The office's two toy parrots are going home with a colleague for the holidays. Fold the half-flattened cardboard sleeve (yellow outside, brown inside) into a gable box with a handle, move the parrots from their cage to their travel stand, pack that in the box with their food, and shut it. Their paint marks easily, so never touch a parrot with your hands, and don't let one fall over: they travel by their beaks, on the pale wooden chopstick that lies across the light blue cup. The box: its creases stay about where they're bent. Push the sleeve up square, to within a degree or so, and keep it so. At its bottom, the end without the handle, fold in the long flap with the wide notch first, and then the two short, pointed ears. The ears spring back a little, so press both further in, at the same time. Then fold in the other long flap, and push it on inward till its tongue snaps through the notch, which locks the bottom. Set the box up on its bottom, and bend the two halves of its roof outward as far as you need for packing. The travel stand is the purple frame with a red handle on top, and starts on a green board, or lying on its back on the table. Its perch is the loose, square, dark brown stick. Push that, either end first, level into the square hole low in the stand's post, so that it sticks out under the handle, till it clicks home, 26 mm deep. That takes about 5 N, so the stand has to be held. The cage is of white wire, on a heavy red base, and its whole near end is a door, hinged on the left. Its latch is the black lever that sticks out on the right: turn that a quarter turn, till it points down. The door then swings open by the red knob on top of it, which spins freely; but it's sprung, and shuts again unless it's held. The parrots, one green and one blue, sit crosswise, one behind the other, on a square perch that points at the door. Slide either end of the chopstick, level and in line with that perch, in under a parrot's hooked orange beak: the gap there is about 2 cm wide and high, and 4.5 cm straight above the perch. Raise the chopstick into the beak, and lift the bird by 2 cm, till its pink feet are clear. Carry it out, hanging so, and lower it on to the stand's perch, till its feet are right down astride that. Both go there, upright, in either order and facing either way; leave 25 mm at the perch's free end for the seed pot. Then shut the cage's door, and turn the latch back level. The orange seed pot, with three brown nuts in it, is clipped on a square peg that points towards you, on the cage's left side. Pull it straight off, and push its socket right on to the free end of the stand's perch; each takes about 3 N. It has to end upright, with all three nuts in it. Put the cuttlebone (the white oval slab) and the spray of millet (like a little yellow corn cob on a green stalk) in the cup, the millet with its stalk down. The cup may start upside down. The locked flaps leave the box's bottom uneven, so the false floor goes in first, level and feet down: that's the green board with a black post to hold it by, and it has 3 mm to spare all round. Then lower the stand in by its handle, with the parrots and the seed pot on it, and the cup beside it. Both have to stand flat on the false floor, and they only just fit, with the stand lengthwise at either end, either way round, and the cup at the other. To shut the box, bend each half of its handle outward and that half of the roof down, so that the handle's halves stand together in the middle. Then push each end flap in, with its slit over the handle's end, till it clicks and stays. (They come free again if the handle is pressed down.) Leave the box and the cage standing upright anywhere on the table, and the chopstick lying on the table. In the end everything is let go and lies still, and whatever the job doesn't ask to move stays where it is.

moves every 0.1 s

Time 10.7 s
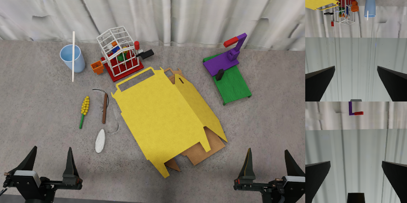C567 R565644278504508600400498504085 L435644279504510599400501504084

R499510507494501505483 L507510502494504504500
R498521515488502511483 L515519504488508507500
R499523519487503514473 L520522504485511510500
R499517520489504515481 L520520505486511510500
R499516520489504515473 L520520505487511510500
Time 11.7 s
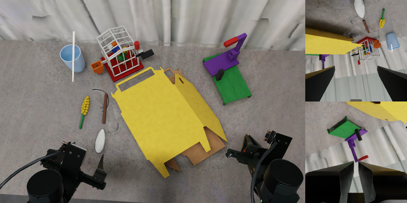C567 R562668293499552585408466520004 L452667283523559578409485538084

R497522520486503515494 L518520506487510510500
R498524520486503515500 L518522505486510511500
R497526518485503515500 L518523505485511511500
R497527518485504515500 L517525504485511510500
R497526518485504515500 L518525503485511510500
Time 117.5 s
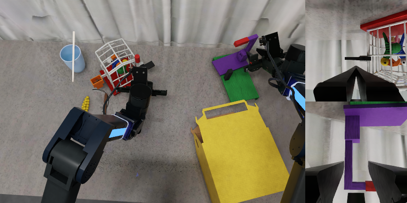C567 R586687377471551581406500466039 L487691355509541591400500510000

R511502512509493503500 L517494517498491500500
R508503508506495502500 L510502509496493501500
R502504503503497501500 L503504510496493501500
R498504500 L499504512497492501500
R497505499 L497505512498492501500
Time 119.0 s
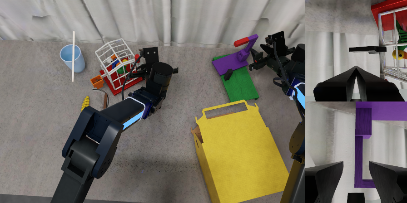C567 R590686381465542584408502461042 L493687369490543590401500489000

R498504499 L499505499
R498504499 L499505499
R499502499 L499505499
L499505499
L499504499
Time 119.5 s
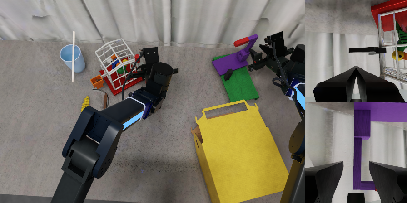C567 R589687381465542584408502460042 L493687369490543590401500488000

L499503499
L499503499
L499503499
L499503499
L499503499
L499503499
L500502499
hold
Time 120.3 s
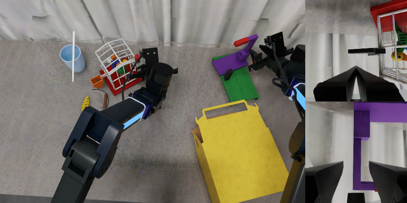C567 R589687381464542583408501460042 L493688368489543590401500488000

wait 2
L500512505
L499522510
L498525507
L500519503
L499513501
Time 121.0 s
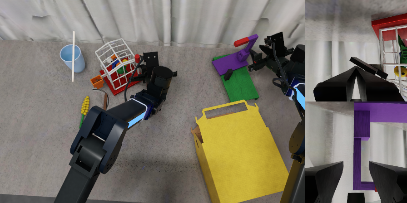C567 R589687381464542583408501460042 L493696370488543589401500487000

L497515498
L493516495
L490515493
L489509493
L490505493
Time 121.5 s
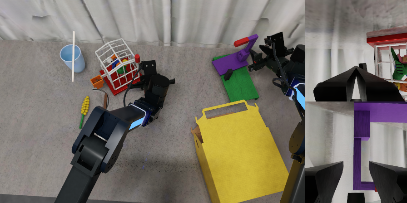C567 R589687381464542583408501460042 L490704366489544589401500488000

L492499498
L496493503
L498491504
L497491504
L506485496
L513481489
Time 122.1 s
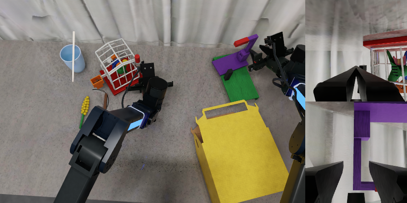C567 R589687381464542583408501460042 L490704364489545589401499488000

L514480488
L513484486
L505488486
L500489489
L500488493
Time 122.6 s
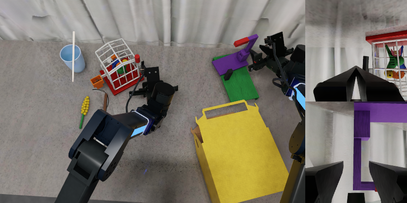C567 R589687381464542583408501460042 L493700358489545589401498488000

L502488494
L502489495
L502490495
L502490495
L502490495
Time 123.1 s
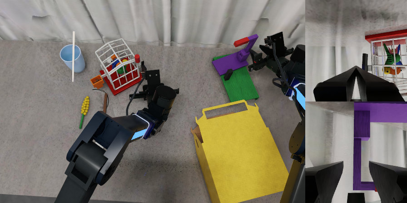C567 R589687381464542583408501460042 L494698354489545589401498488000

L502491499
L501492501
L500493502
L500493502
L500494502
L500494502
L501494502
L501494502
L500494502
L500494502
L500494502
L500494502
L501494502
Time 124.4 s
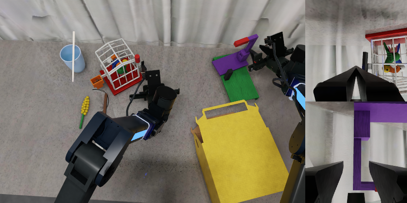C567 R589687381464542583408501460042 L494697353489544589401499488000

L500495501
L500497501
L500498501
L500498501
L500498501
L500498501
L500498501
L500498501
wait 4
R498503505 L489503491498501500514
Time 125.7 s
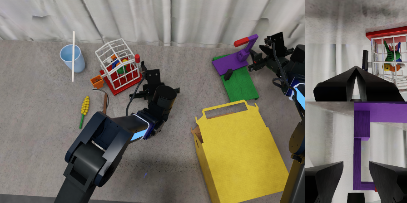C567 R589687381464542583408501460042 L494696353489544589401499488001

R496505509 L477507483496502499508
R494507512 L472510478495503499505
R495506508 L480508486496502499500
R495505508 L482507486496503499500
R496505511 L480509481496504499500
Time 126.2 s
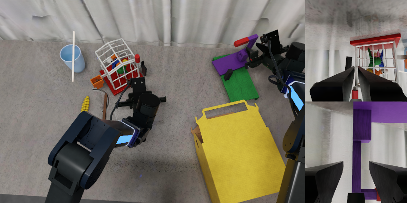C567 R587689385464542583409502459042 L482699345491550586401500490006

R495507512 L474511477495504499500
R496506508 L482507485496503500500
R498504504 L482506486496503500509
R501501502 L479508481496504499509
L474511476494504499505
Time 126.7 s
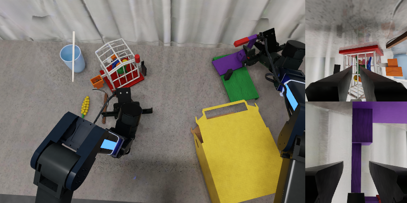C567 R586691388464542583409502459042 L470703335494556583400500493014

L482507485496504500500
L482505486497504500505
L479508481496504499505
L476510478495504499500
L482507485496503500500
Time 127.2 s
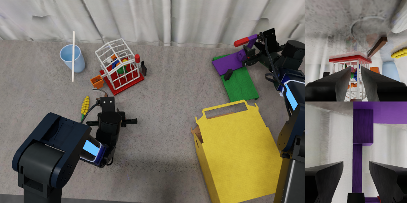C567 R586691388464542583408501460042 L458707327496562579400500495019

L487505487497504500506
L489504487497504499506
L489505488497504499500
L490504491498502500500
L493503492
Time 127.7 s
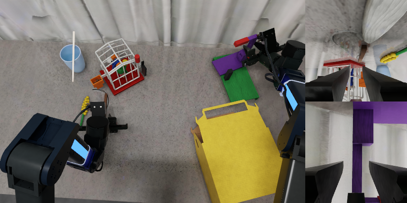C567 R586691388464542583408501460042 L452708323498564576400500497025

L495502492499503500500
L496502494499503499500
L497502494498503499500
L496502494
L496503493
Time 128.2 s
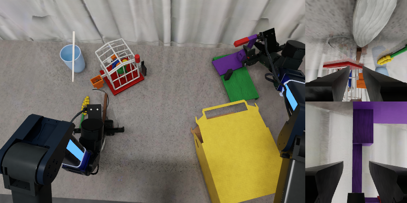C567 R586691388464542583408501460042 L449709320500566575400501499025

L498503494
L501502497
L502502498
L502502497
L502503497
L502502497
L502502497
L501503497
L501502497
L502502497
L502503497
L502502497
L502502497
L502503497
L502503497
L502502497
L502503497
L501503497
L501502497
L502502497
L502503497
L502503497
L502502497
L502502497
L502503497
L502503497
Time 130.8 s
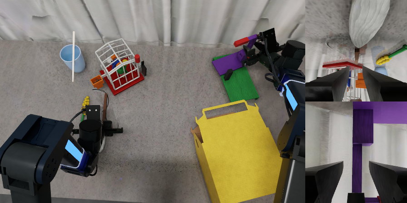C567 R586691388464542583408501460042 L448709320500565576400501499025

R500500500500500501460 L502502497
R500500500500500501460 L502503497
R500499500500500500473 L502503497
R500499500500500500487 L501503497
R500499500500500500487 L501503497
R500499500500500500487 L502502497
L502502497
L502503497
L502503497
L502503497
L502503497
L502503497
L501502497
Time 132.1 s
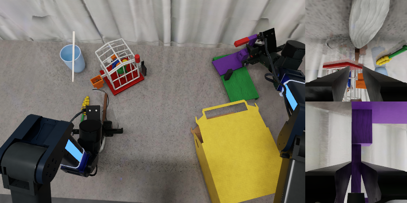C567 R586691388464542583408501460014 L448709320500566575400501500025

L500501498
hold
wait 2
R498490500
R496479501
R481479503501498500490
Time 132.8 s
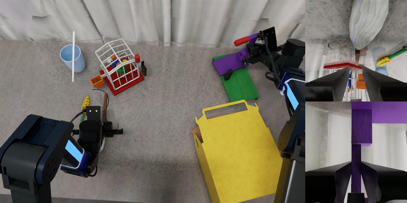C567 R585689388465544582408500461014 L449709319501566575400501500025

R467482506502496500490
R460489506502494500490
R457493499502490501490
R461494492502488500490
R465493489503486500490
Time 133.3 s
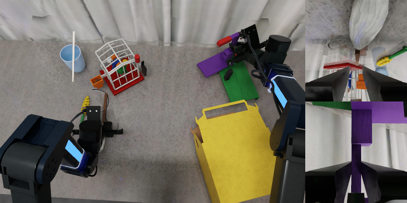C567 R567688386455545577413499450014 L449709319501566575400501500025

R464492488504485500490
R461493485504483500490
R464493486504484500490
R463495486504484500490
R463497485503483501490
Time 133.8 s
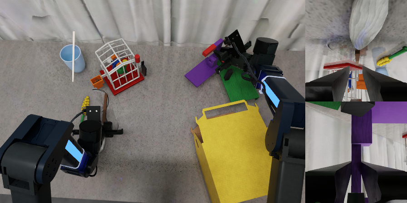C567 R553688380441545567425500434014 L449709319501566575400501500025

R467498486503484501490
R469506488502484501490
R472515491503485501490
R481514493502489501490
R490515495501494501490
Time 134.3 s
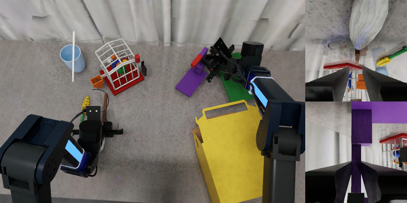C567 R540694375428544553440499420014 L449709319501566575400501500025

R497513500502497501490
R498508501503498501490
R498504500502498501490
R499501500502498501490
R499508498500499500490
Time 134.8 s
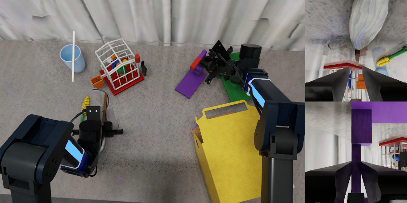C567 R540697375427544553441500419014 L449709319501566575400501500025

R499512495498500500490
R499516494497500500490
R500519494495501499490
R500521493494501498490
R500523492494501498490
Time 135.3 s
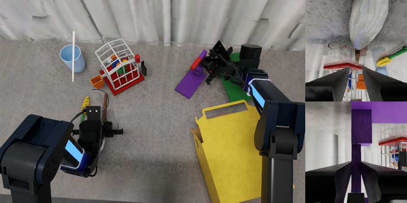C567 R540697375427543553442500419014 L449709319501566575400501500025

R501525491493502498490
R502528491492502498490
R502530490491502498490
R502529490492502497490
R502529490492503497490
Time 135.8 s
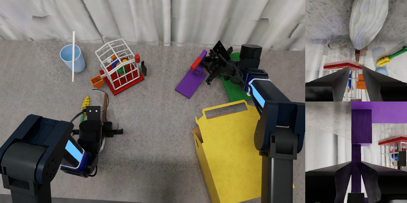C567 R540697375426542553442500419014 L449709319501566575400501500025

R502529490492503497490
R502529491491503497490
R502529491491503497490
R502529491491503497490
R502529491492503497490
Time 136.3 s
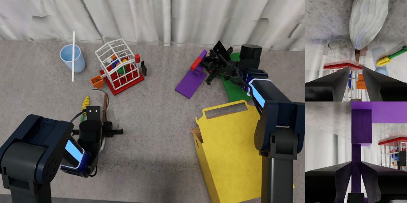C567 R540697375426542553442500419014 L449709319501566575400501500025

R502529491492503497490
R502529491492503497490 L501507501
R502529491492503497490 L500512502
R502529491492503497490 L500514502
R502529491492503497490 L500511502
R502529491492503497490 L500507502
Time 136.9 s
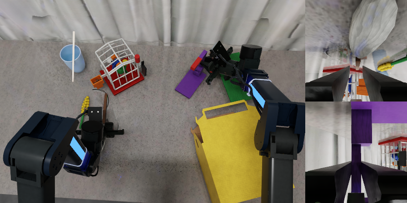C567 R540697375426542553442500419014 L449714320501566575400501500025

R502529491491503497490 L500507502
R502529491492503497490 L500508502
R502529491492503497490 L500509501499501500500
R502529491492503497490 L500509501
R502529491491503497490 L500506500
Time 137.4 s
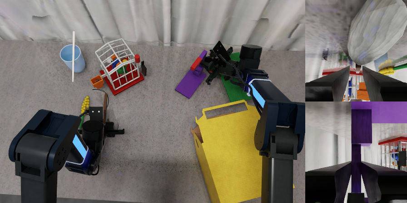C567 R540697375426542553442500419014 L449717321501566575400501501025

R502529491491503497490 L499504499
R502529491492503497490
R502529491492503497490
R502529491492503497490
R502529491492503497490 L500502499
R502529491492503497490
R502529491492502497490
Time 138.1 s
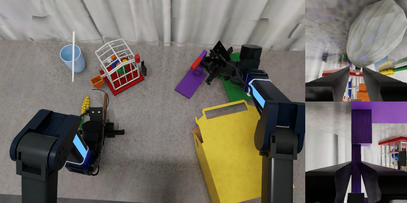C567 R540697375426542553442500419014 L449717321501567575400501501025

R502529491492503497490
R502529491491503497490
R502529491491503497490
R502529491491503497490 L500500500500500501475
R502529490492503497490 L500500500500500500475
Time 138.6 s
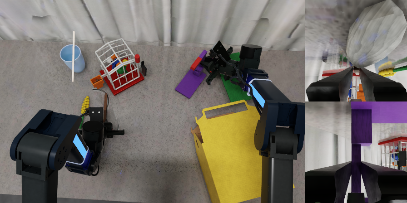C567 R540697375426542553442500419014 L449717321501567574400501501013

R502529490492503497490 L500500500500500500487
R502529491492503497490 L500500500500500500491
R502529491491503497490 L500500500500500500491
R502529491491502497490 L500500500500500500491
R502529491491502497490
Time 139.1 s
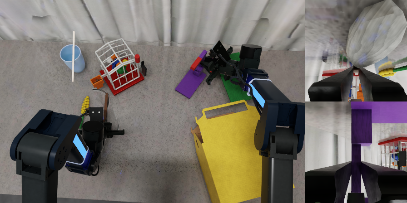C567 R540697375426543552442500419014 L449717321501567575400501501010

R502529490492503497490
R502529490492503497490
R502529491492503497490
R502529491491503497490
R502529491491503497490
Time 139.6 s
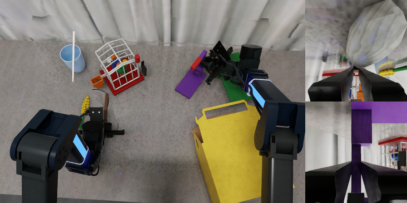C567 R540697375426542553442500419014 L449717321501567575400501501010

R502529491491503497490
R502529491492503497490
R502529491492503497490 L513486499500504500491
R502529491492503497490 L525471498500507500491
R502529491492503497490 L536476500501510500491
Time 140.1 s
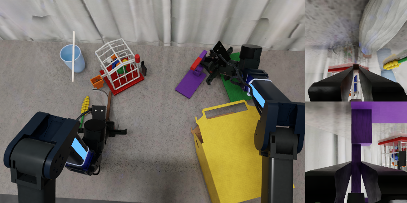C567 R540697375426542553442500419014 L454711321505566575400501506010

R502529491492503497490 L539492500500512500491
R502529491492503497490 L539503497498512501491
R502529491492503497490 L527502498499508501491
R502529491492503497490 L527501502499508500491
R502529491491503497490 L531501507499508500491
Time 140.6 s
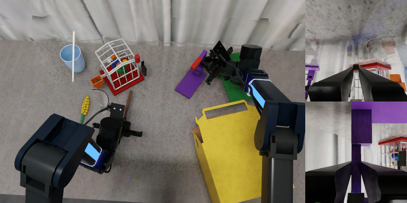C567 R540697375426542553442500419014 L470710322517566573402500522010

R502529491491503497490 L537500510499509500491
R502529491491503497490 L529501504499508501491
R502529491492503497490 L526502506499507501491
R502529491492503497490 L529501510499507501491
R502529491492503497490 L536499513499508500491
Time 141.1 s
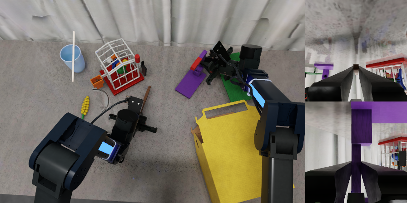C567 R540697375426542553442500419014 L483710326525566571405500533010

R502529491492503497490 L526501507499506500491
R502529491492503497490 L525502507499506501491
R502529491492503497490 L530502510499507501491
R502529491492503497490 L537499513499509501491
R502529491491503497490 L526500508499507501491
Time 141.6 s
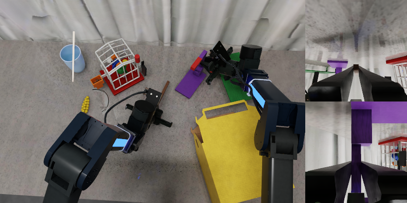C567 R540697375426542553442500419014 L498709332533566568410500543010

R502529491491503497490 L525502507499507501491
R502529491492503497490 L529502510499507501491
R502529491492503497490 L535500511499508500491
R502529491492503497490 L528500508499507500491
R502529491492503497490 L521502506498506501491
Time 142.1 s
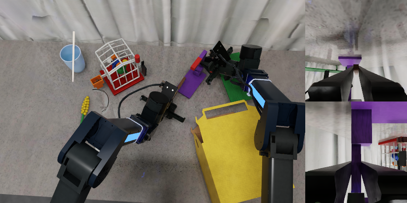C567 R540697375426542553442500419014 L512708337540565564415500553010

R502529491492503497490 L517503507498504501491
R502529491492503497490 L516502506499504501491
R502529491491503497490 L511502503
R502529491491503497490 L508502504
R502529491491503497490 L507501505
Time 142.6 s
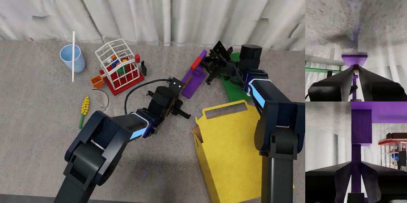C567 R540697375426542553442500419014 L517708341542566562418500557010

R502529491492503497490 L507501505
R502529491492503497490 L506502505
R502529491492503497490 L506502505
R502529491492503497490 L506502505
R502529491492503497490 L504502503
